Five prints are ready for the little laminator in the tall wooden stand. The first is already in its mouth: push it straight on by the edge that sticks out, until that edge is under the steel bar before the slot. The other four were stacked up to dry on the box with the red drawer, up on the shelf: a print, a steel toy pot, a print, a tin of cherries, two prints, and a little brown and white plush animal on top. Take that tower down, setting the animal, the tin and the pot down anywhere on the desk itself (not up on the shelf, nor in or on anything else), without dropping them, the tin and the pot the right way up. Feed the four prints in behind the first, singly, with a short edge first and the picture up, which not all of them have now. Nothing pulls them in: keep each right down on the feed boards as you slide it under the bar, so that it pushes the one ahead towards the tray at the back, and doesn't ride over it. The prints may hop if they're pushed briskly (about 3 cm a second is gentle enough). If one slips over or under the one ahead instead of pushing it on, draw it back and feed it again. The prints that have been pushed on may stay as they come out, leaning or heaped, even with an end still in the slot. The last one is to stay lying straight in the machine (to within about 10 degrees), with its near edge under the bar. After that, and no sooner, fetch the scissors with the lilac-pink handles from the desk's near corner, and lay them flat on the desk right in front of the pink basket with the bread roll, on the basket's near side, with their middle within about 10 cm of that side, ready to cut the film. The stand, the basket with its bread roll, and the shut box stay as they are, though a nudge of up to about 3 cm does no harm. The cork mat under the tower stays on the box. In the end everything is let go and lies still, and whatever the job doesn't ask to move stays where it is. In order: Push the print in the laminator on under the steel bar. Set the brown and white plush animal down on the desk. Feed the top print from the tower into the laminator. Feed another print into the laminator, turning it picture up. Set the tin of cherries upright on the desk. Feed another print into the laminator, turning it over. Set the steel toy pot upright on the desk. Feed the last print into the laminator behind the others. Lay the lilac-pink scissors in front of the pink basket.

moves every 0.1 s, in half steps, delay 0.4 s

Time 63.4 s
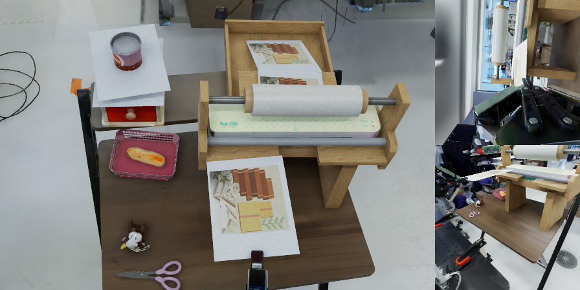C557 R531706328508501600510599499002e524587242

R572528524494516501499e438534525
R560530525492516500499e427536514
R553530522492516500499
R551518520496518499499
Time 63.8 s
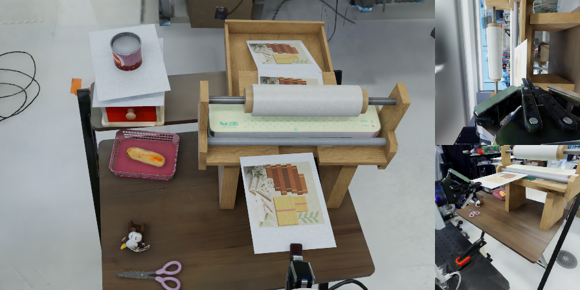C557 R549709332505502600501600497002e528588250

R554508518498520500499
R558502513500522500499
R557502511500522500499e476512501
R557502509500522500499
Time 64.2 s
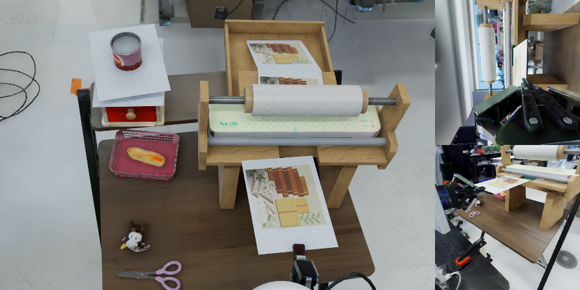C557 R551713334503507600501600493002e522592252

R557502509500522500499
R554502506500520500499
R547502503500518500499
R536500499500514500499
